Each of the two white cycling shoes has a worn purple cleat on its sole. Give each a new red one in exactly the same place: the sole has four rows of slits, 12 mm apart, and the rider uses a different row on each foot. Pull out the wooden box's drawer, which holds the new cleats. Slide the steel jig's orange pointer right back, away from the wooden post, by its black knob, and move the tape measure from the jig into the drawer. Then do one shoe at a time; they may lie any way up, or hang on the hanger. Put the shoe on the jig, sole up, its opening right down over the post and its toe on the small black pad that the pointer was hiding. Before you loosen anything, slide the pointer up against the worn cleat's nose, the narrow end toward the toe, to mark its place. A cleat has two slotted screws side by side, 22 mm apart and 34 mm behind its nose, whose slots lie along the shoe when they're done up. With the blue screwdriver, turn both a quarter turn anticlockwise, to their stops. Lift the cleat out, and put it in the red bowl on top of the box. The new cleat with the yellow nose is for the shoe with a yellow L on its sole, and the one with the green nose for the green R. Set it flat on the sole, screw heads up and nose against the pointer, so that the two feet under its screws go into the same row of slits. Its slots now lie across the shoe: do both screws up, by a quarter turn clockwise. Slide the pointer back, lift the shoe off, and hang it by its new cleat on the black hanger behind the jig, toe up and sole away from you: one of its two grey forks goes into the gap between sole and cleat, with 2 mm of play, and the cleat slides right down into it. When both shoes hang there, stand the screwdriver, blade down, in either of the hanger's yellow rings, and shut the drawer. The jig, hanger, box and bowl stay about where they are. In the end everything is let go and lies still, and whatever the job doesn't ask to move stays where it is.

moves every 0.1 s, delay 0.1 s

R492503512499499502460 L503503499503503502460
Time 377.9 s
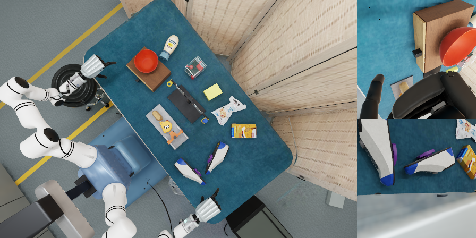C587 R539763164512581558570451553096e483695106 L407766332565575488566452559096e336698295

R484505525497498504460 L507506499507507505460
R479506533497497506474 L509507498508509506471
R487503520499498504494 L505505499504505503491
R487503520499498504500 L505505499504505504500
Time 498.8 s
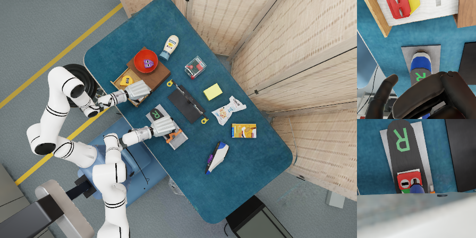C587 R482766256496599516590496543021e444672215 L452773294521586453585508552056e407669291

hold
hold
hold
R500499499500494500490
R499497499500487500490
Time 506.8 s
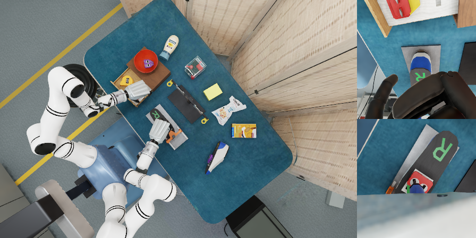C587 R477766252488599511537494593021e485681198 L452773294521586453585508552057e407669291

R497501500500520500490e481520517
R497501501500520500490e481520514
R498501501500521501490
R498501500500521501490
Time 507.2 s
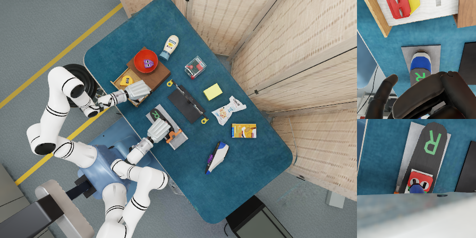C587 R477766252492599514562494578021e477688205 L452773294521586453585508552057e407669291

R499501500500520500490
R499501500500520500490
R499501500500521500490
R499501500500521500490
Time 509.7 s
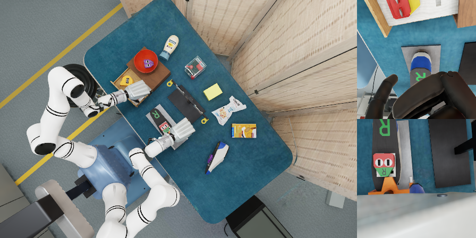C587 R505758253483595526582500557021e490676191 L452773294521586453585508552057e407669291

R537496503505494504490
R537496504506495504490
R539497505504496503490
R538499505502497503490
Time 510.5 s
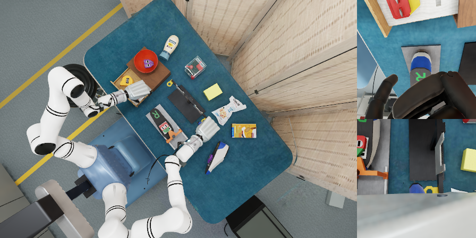C587 R531757256472590532576501565021e500675171 L452773294521586453585508552057e407669291

R518500502500499501490
R513499503
R509500503
R509500502
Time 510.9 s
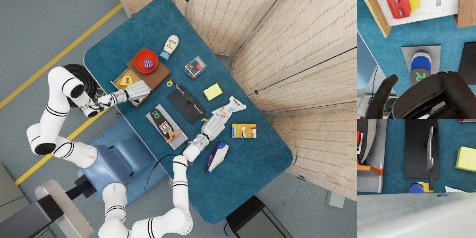C587 R537757257470590532575501566021e501675170 L452773294521586453585508552057e407669291

R507501501500499500490
R507501501
R507501501
R507500501500499500490
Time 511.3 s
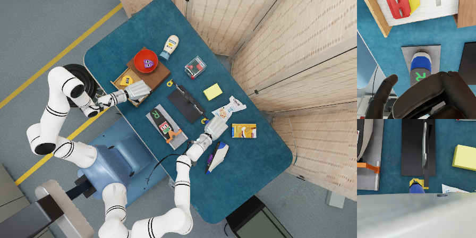C587 R540757257470590532575501566021e501676170 L452773294521586453585508552057e407669291

R504500501
R501501500
hold
hold
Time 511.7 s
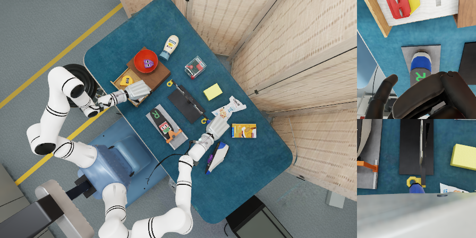C587 R542757257470590532574501567021e501676171 L452773294521586453585508552057e407669291

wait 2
R494499502496499493490
R489499505492499486490
R483499508491499484490
R483500507492500484490
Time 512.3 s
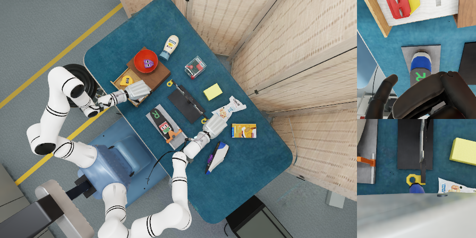C587 R540757258481595525574497567021e499676175 L452773294521586453585508552057e407669291

R488503505494500488490
R491506504495499492490
R496508501498500496490
R499508501
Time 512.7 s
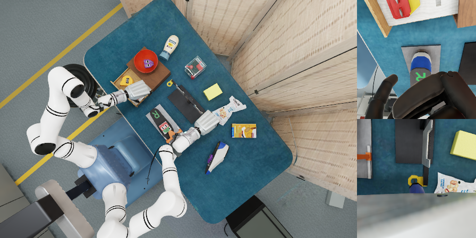C587 R535758260495598517573492568021e495678184 L452773294521586453585508552057e407669291

R501510499
R501513499
R501515500
R501514500
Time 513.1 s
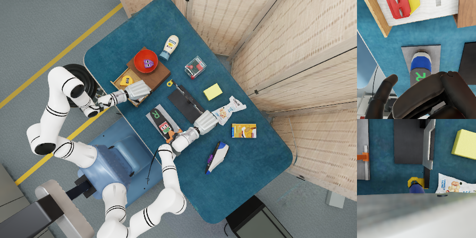C587 R535762260496598518573491568021e495682185 L452773294521586453585508552057e407669291

R500512500
R500510500
R500509500
R501508499
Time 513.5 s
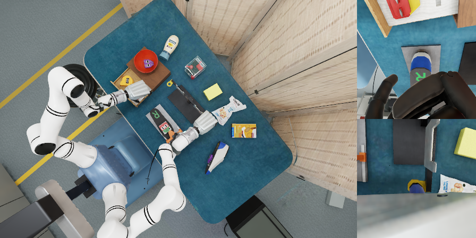C587 R535767260496598517573491568021e495686186 L452773294521586453585508552057e407669291

R501508499
R501507500
R500506500
R500503500
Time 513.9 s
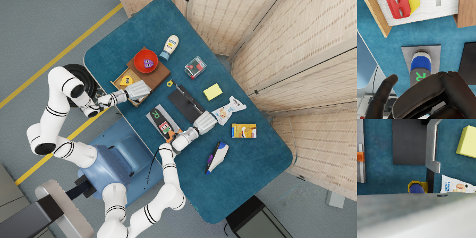C587 R535770260496598517573491568021e495688187 L452773294521586453585508552057e407669291

hold
hold
hold
R501501499499500500529 L500500500500500500535
R500500499499500500529 L500500500500500500535
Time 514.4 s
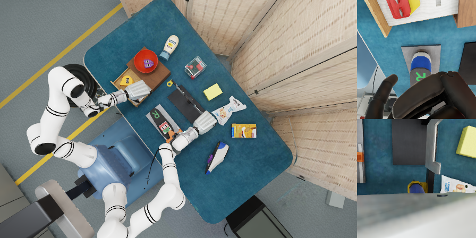C587 R535770260496598517573491568021e495688187 L452773294521586453585508552066e408669290

R499486496500500500521 L509500490506498503516
R497469495501499500506 L517500479512496505500
R500471497 L516499477508498503500
R488480494503496502500 L512500482507497504500
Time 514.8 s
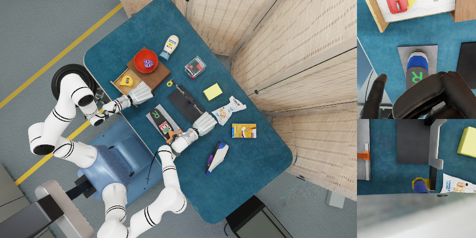C587 R535765259496598517573491568037e496683184 L456773289518591463583505555089e416670283

R474487489504493505500 L513500483510495505500
R473487488504493505500 L517499478509497503500
R475497486503496506500 L515499480509497504500
R474507484503499508500 L516499481510496505500
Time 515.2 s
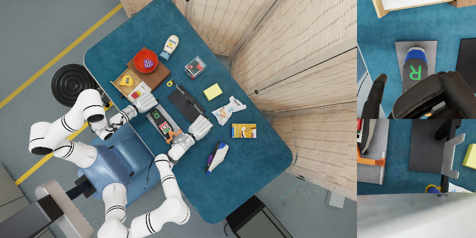C587 R525760255488597522568492573037e499678178 L460772283514596477580503560089e426672269

R474512483502500508500 L517500479509497503500
R474512485502499507500 L509500487504498501500
R472514486503499506500 L502501496
R470517486502499506500
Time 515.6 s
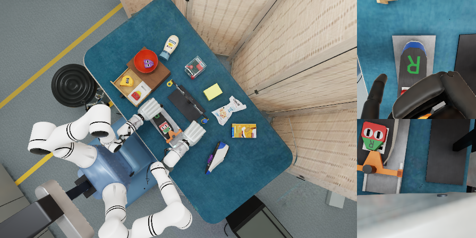C587 R515765249477594526568496573037e501680173 L465772276511598486578500562089e431674257

R481512491500499504500
R481510491501499503500
R475511490503499503500
R468517487502498505500
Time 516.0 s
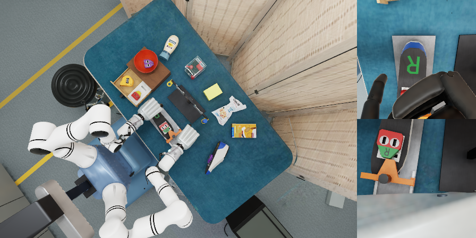C587 R506770245472592529568498573037e502686172 L465772277511598486578500563089e431674257

R480511491501499503500
R485510493501499502500
R485510494502499502500
R483512492501499503500
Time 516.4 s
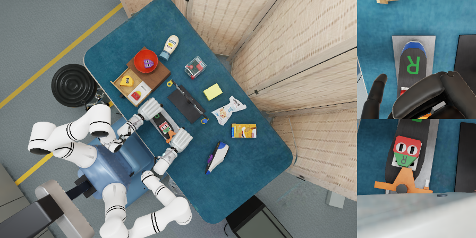C587 R498775242467589531567499574037e502693171 L465772277511598486578500563089e431674257

R487509494
R491506496
R495507499
R498507500
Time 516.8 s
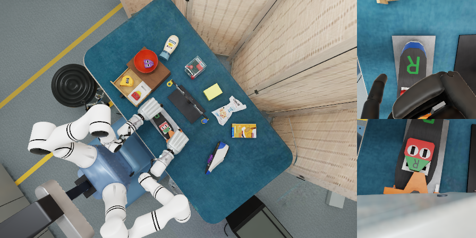C587 R493779240465588531566500575037e501698171 L465772277511598486578500563089e431674257

R500507500
R500507500
R501508500
R501508500
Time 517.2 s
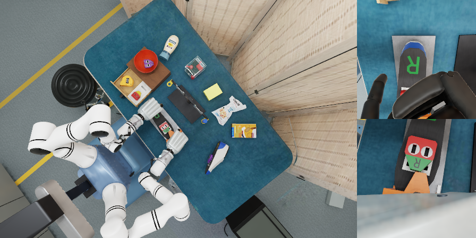C587 R492781240465588531566500575037e501701171 L465772277511598486578500563090e431674257

R500504500
hold
hold
hold
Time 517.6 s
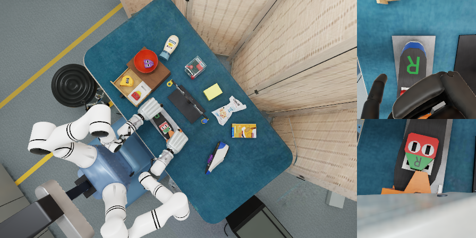C587 R492783240465588531566500575037e500702171 L465772277511598486578500563090e431674257

hold
R501499501500499500460
R501500501500499500460
R501500500500500500487
R501500500500500500486
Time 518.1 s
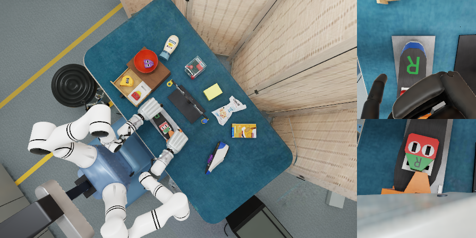C587 R492783240465588531566500575018e500702171 L465772277511598486578500563090e431674257

R501500500500500500486
R507500493
R513500485
R516500482
R514500484
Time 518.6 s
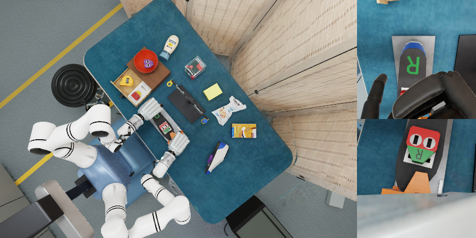C587 R495783236464588531566500575018e502700168 L465772277511598486578500563090e431674257

R511500487
R507500492
R506500493
R506499493
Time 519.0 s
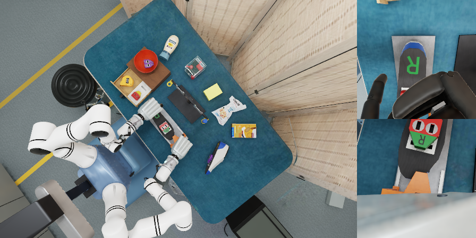C587 R498783232465588531566500575018e503698163 L465772277511598486578500563090e431674257

R506499493
R506500494
R505500494
R505500494
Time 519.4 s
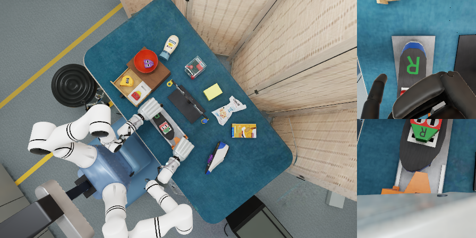C587 R500783230465588531566500575018e504697161 L465772277511598486578500563090e431674257

R504499496
R502499498
hold
hold
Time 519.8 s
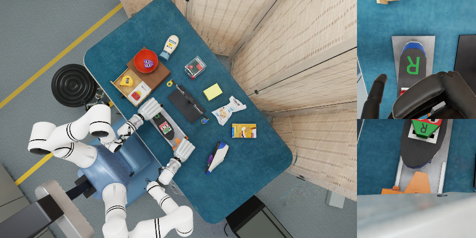C587 R501783229465588531566500575018e504696159 L465772277511598486578500563090e431674257

hold
R501499499500500500540
R501499500500500500540
R501487499502498499540 L507507488500501500500
R498475497503496498540 L514514477500503500500
R499472496503496497540 L516515472499504500500
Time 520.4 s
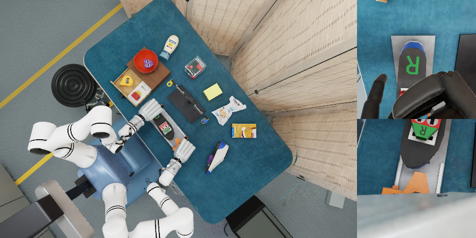C587 R502779228465588532564498576060e504694157 L467774274511599487578500562090e432676255

R499476493506494495522 L515516474500503500500
R499479491508492493509 L515517474500502500500
R499485489506493494500 L513515476499502500500
R499484491506492494500 L508515485
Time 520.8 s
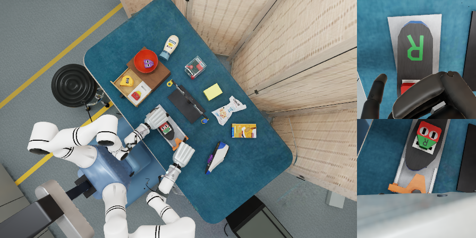C587 R501769226469588537556486581088e504690150 L473781264510599486581500559090e434683248

R499484492507492494500 L504515492
R500487491506493494500 L501514495500501500500
R502492493503495496500 L501510498
R502497496 L501509499
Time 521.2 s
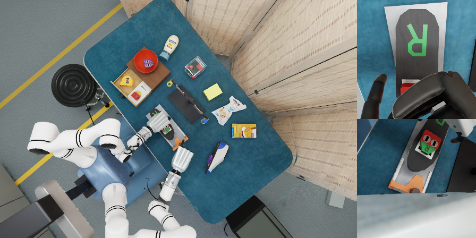C587 R501763224472586542546474585089e504688143 L474786261510599486582500558090e435688245

R501501498 L501508500
R499502499 L500508500e499510504
R499502499 L500507500
R499502499 L501507499
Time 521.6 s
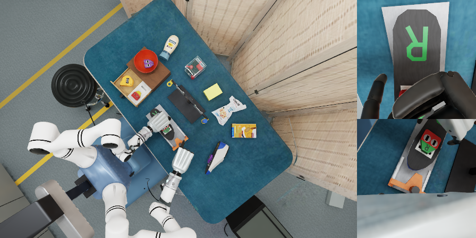C587 R501762223473587542545473585089e504687142 L474790261510599486582500558090e434692245

R500502499 L501507499
L500505500
L500502500
hold
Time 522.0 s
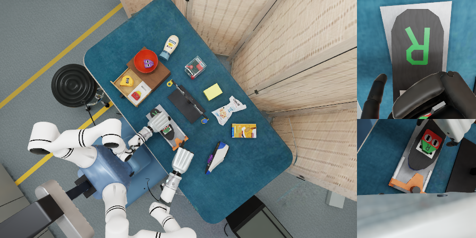C587 R501762223472587542545473585089e504687142 L474792261510599486582500558090e434694246

hold
hold
L501500500500500500460
L501500500500500500460
L500500500500500500460
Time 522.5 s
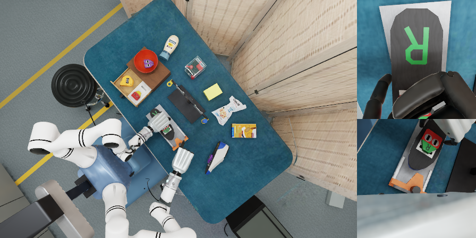C587 R501762223472587542545473585089e504687142 L474792261510599486582500558071e434694246

L500500500500500500460
L500500500500500500460
L500500500500500500460
R492488498505495496500 L501491502500496500490
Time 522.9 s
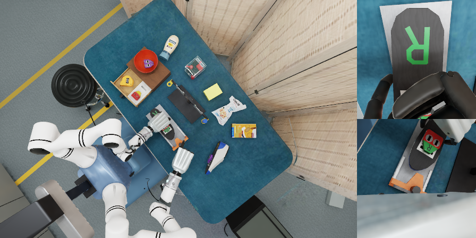C587 R501762223472587542545473585089e504687141 L474792260510599486582500558068e434694246

R484476496510490491500 L502481504500493500490
R481472494511488490500 L503474504500494499490
R482472493511488490500 L502473502500497499490
R483472493511488489500 L501472501
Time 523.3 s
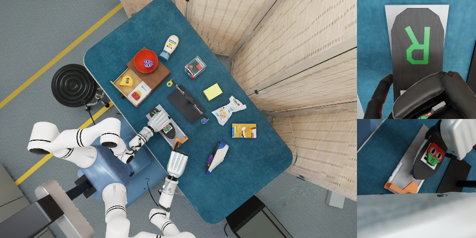C587 R494753222476584549528458586089e503687137 L475786261510598486578501563068e434688246

R483472493511489489500 L501471501
R483472496512488490500 L501466501
R483473498512488490500 L501461500
R483474501511488489500 L498465499494500500490e488466525
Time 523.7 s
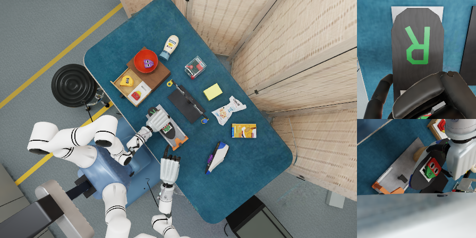C587 R486742220478579558506442581089e502687133 L475773262510599486577501563068e433678250

R482474504511488490500 L495471498487500501490e482465538
R483473507512488490500 L493477499482499503490
R483473510513487490500 L493478497481499503490
R482475513512487490500 L492479497480499503490
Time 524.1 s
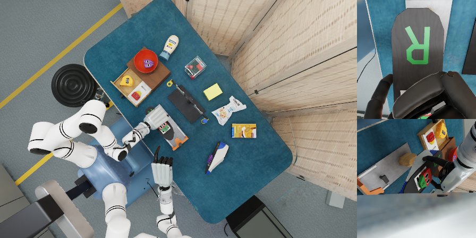C587 R479731221479572566483431570089e502686135 L472762261507595469577515562068e426664263

R481475516512487490500 L492480497480500503490
R481475518513487490500 L493480497480499502490
R481476520513487490500 L493480496480499502490
R481476520512487490500 L493479496480499503490
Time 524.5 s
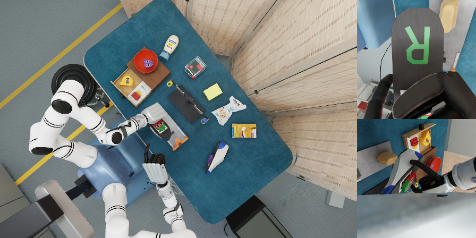C587 R472722228476564573460425553089e504686142 L469755260501583445576536555068e411654278

R480476520512487490500 L495478497479498503490
R480476521512487490500 L496478496479497502490
R480476521512487491500 L496478496479497501490
R488485513508492495500 L495478496479497502490
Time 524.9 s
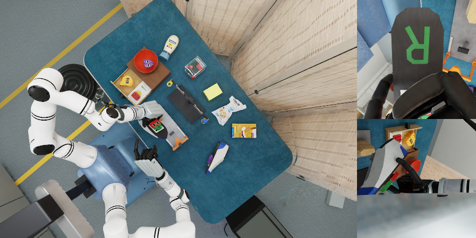C587 R465713236471556578442425532089e504685151 L465748259495565424573554542068e397651287

R496494504503497498500 L496478496479497502490
L496478495479497503490
L495478496479497503490
L495478496479497503490
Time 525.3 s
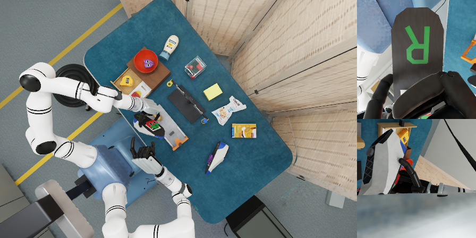C587 R463710238469554579438426526089e504684155 L462740258493542410570567526068e388656294

L494479496479497503490
L494479495479498504490
L493479495479499504490
L494480496481499503490
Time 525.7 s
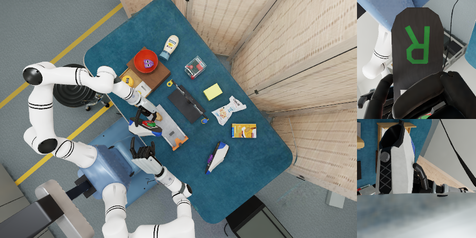C587 R463710238469553579438426526089e504684155 L459732257493515401565576507068e385664300

L495483497484499502490
L496486497487499502490
L498490497492500501490
L499492497494500501490e500511503
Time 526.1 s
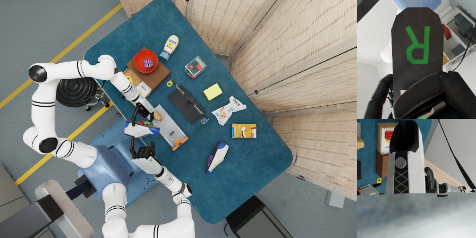C587 R463710238469553579438426526089e504684155 L456726257494495400562578492068e385670302

L499491497493500501490
L497491498492500501490
L498491498492500500490
L498491498492500500490
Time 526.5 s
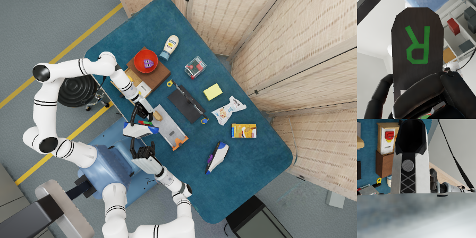C587 R463710238469553579438426526089e504684155 L455724256494486401560578485068e385674303

L499492498494500501490
L500494498497500500490
L501496498
L500497498
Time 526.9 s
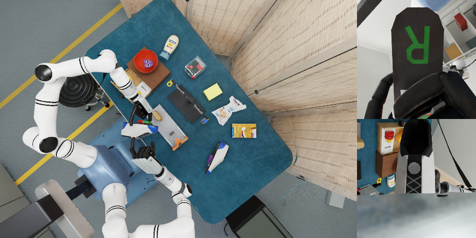C587 R463710238469553579438426526089e504684155 L455722256494480402560578481068e385676303

L500497499
L500497499
L501498499
hold
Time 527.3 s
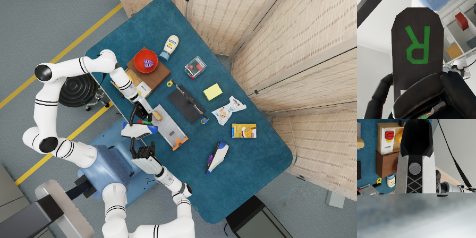C587 R463710238469553579438426526089e504685155 L455722256494480402560578480068e385676303

hold
R497506508
R495511515
R496509512
R496507510
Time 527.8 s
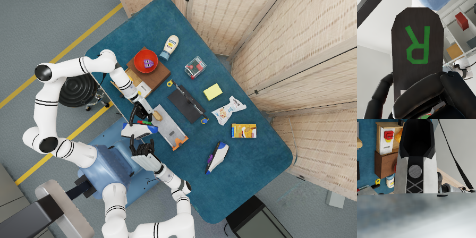C587 R462712241469553579437426525089e504687157 L455722255494480402560577480068e385676303

R496508511
R496509512
R498505507
R498504506
